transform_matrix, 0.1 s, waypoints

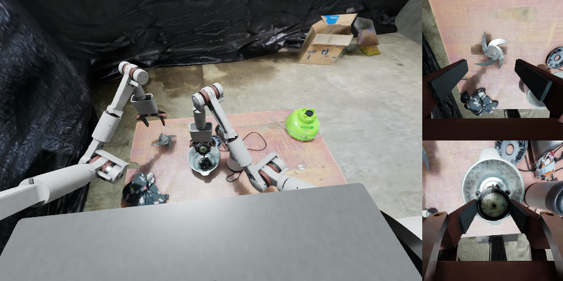R 439 3 177, -1 1 -100, -9 -100 -1, 53. L 606 241 190, 0 1 -100, -1 -100 -1, 78. Base. Head -6 59. Camera 116 -7 804, 51 -5 -86, -10 -100 0
right matrix: 0.996 -0.086 -0.010 0.439 -0.086 -0.996 0.006 0.003 -0.011 -0.005 -1.000 0.177; gripper: 0.053
left matrix: 1.000 -0.006 -0.004 0.606 -0.006 -1.000 0.009 0.241 -0.004 -0.009 -1.000 0.190; gripper: 0.078
base: 0.000 0.000 0.000
head: -0.098 1.027

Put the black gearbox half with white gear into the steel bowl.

right matrix: 0.996 -0.088 -0.007 0.439 -0.088 -0.996 0.008 0.003 -0.008 -0.007 -1.000 0.177; gripper: 0.012
left matrix: 1.000 -0.007 -0.003 0.606 -0.007 -1.000 -0.001 0.241 -0.003 0.001 -1.000 0.191
base: 0.000 0.000 -0.001
head: -0.097 1.026
